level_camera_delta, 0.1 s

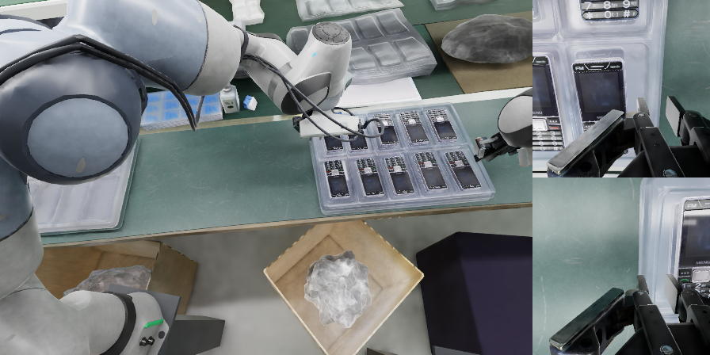R 526 646 382, 0 100 9, -100 0 -5, 24. L 89 648 482, 0 100 8, -100 0 -5, 25. Camera 705, -8 88 47, 100 9 0

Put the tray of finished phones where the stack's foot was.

R500504502500500500501 L500503501500500500499
